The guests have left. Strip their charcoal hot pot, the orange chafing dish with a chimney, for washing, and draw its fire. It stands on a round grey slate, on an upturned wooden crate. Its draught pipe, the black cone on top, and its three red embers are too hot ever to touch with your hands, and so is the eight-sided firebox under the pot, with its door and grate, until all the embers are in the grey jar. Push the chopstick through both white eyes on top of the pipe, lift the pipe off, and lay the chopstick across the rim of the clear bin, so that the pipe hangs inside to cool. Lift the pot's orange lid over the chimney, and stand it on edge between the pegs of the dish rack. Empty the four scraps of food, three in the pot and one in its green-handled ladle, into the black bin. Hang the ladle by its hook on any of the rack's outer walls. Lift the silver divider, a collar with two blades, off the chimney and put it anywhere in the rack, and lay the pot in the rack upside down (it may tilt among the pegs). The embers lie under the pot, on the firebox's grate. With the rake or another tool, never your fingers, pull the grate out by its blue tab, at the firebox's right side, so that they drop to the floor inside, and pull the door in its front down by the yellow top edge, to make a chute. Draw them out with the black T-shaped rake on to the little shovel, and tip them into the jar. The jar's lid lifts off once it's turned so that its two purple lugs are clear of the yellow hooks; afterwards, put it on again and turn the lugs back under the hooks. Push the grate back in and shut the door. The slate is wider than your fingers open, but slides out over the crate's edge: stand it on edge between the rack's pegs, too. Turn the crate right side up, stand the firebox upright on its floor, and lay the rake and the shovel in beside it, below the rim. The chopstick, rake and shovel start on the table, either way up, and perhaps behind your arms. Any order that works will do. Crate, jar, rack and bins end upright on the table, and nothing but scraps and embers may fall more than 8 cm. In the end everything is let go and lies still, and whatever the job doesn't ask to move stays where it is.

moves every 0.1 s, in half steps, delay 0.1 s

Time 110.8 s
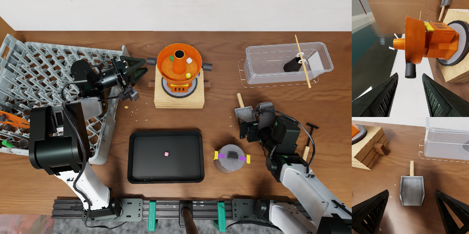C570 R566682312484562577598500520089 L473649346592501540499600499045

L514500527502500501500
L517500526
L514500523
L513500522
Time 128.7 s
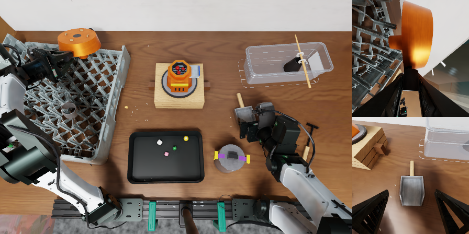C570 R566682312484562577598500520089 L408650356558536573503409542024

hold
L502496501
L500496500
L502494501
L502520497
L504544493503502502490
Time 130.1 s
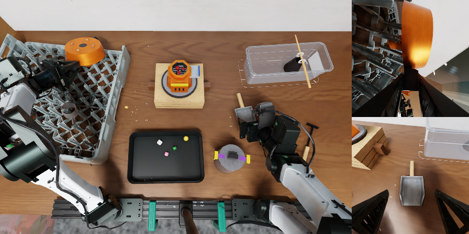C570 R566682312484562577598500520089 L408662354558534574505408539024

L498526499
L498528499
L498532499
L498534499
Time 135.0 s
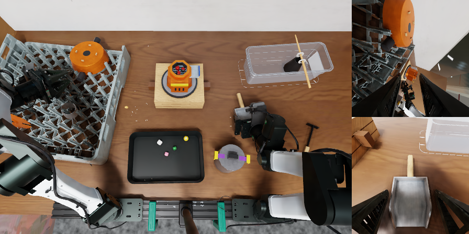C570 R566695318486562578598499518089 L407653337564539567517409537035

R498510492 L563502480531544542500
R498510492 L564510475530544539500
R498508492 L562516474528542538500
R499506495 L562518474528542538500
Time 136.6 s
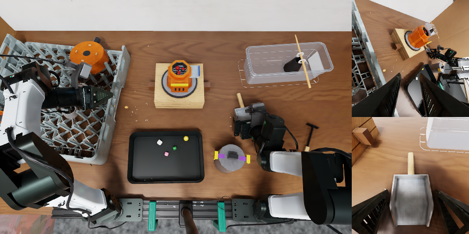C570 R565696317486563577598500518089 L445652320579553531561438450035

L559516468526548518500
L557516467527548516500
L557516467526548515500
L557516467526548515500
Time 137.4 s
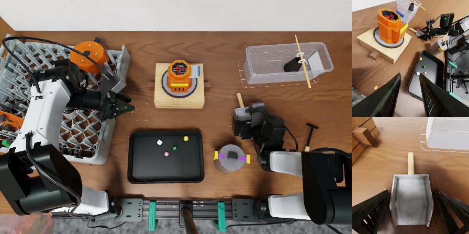C570 R565696317486563577598500518089 L464653311580559510536467413034

L554516465524548510500
L554516465524548510500
L553514466524548507500
L535514477516534505500
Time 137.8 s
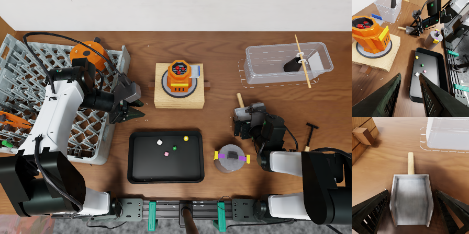C570 R565696317486563577598500518089 L473653306578562500514481403034

L531514479513532505500
L531514479511530504500
L535512477511532504500
L524512484508524502500
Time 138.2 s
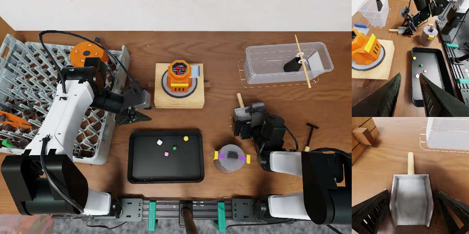C570 R565696317486563577598500518089 L478654303577564493499491400034

L520510486508520502500
L517510487505518503500
L520510486505518503500
L520510486505518503500
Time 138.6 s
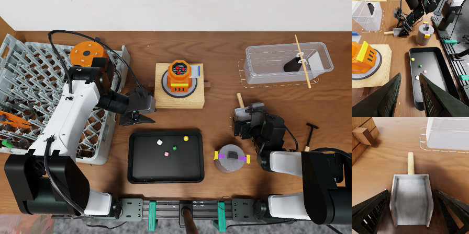C570 R565696317486563577598500518089 L481654301575565489490496401034

L519508488505518503500
L519508488505518503500
L515508490503516502500
L510506495502510501500
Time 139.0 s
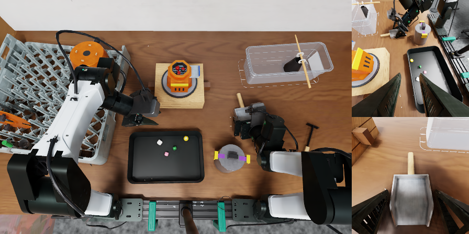C570 R565696317486563577598500518089 L484654299574566486482499402034

L507506497501508503500
L505506499
L505506499
L505506499
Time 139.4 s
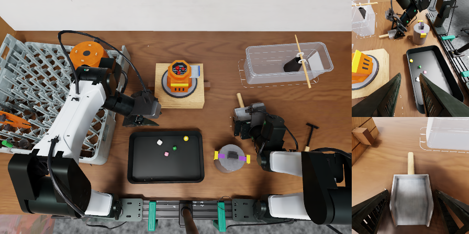C570 R565696317486563577598500518089 L484654299574566485480500402034

L504504500
L502504504
L501504505
L500506504
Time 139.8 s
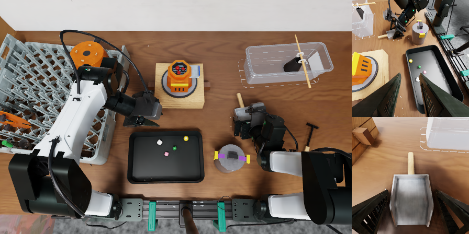C570 R565696317486563577598500518089 L485654299573567484478501402034

L501508503
L502504501
hold
hold
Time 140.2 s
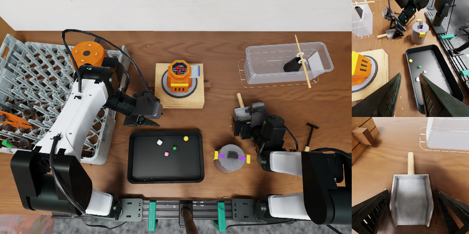C570 R565696317486563577598500518089 L485655299573567484478500402034

hold
hold
R500500500502500501460
R500500500502500501460
R500500500500500500460
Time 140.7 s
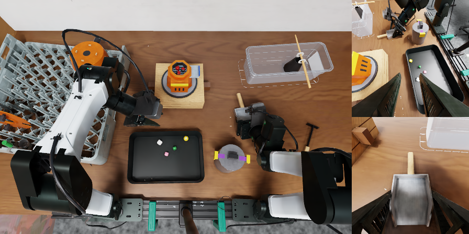C570 R565696317486563577598500518070 L485655299573567483478500402034

R500500500501500498460
R500500500501500498460
R499492502
R501484503503500499490
R500434507504500500490
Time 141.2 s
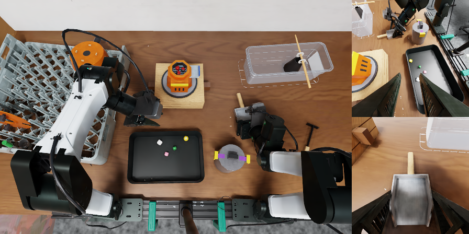C570 R565696317486563577598500518070 L485655299573567483478500402034

R500386512507500500490
R477366526516484500490
R454362549528468500490
R430402542521454501490
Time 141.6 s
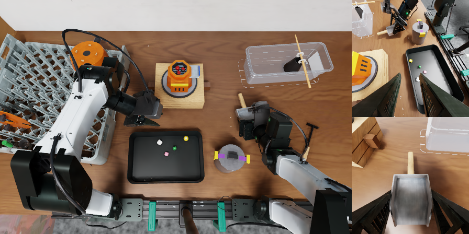C570 R564686315485566573598501520070 L485655299573567483478500402034

R418436528512444503490
R414444516511442502490
R409444511512440503490
R408442501514440504490
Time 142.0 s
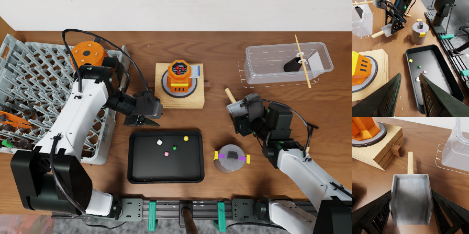C570 R554680316467566568590501543070 L485655299573567483478500402034

R409440497514440504490
R409436488514440504490
R410430483516440505490
R415428475519440507490
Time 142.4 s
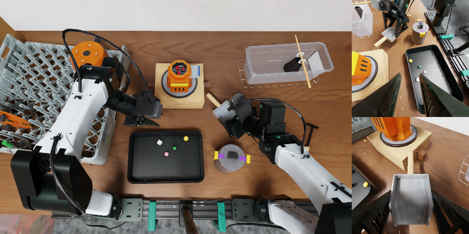C570 R541677313449567555575503566070 L485655299573567483478500402034

R416424468521440508490
R421422460521440508490
R424420456523440509490
R431420452524442510490
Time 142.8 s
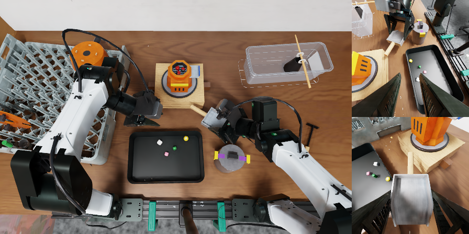C570 R530674304436567538554504584070 L485655299573567483478500402034

R436424448522442511490
R434428451519446511490
R434432463521452512490
R448440478518464513490
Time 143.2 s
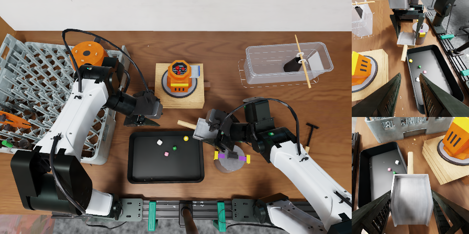C570 R521670294427566520529504596070 L485655299573567483478500402034

R454450498514480511490
R456458511511490509490
R456464518509496508490
R463468522506500506490
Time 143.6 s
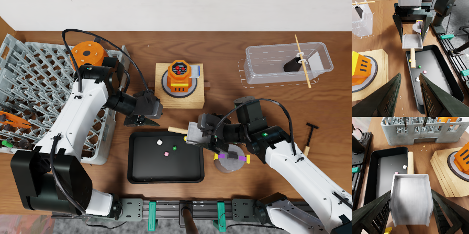C570 R514668292424564514518500598070 L485655299573567483478500402034

R469470524504504505490
R473470526504504505490
R477468523506504506490
R485472517504502505490
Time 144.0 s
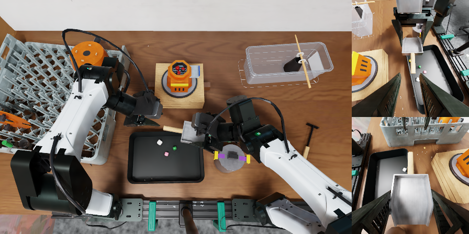C570 R511668293424564514519501598070 L485655299573567483478500402034

R488476512504502505490
R492480509
R492480509
R493480508
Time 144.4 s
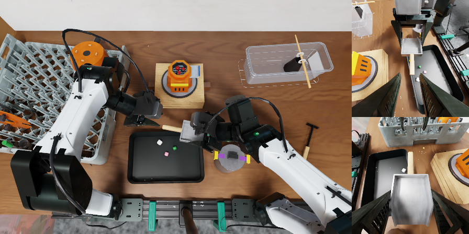C570 R510668293425564515520500598070 L485655299573567483478500402034

R494480506
R494480506
R494480506
R494480506
R494480506
R492480505
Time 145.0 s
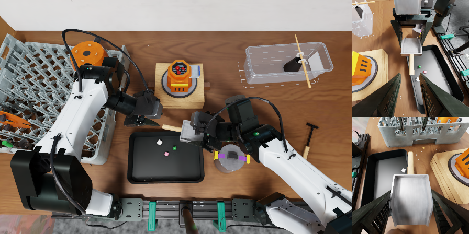C570 R510668293425564515520501598070 L485655299573567483478500402034

R494482506
R494482506
R495484504
R496488500
